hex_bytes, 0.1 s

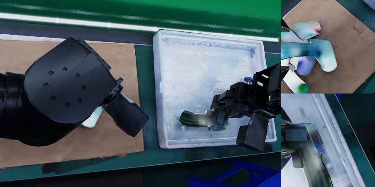R 458 596 112, 5 100 -6, -93 7 37, 47. L 66 569 138, 5 99 14, -63 15 -77, 59. Camera 697, 33 92 21, 94 -34 0

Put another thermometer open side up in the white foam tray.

8037FF8158028077FDFA98008008008008008006F0
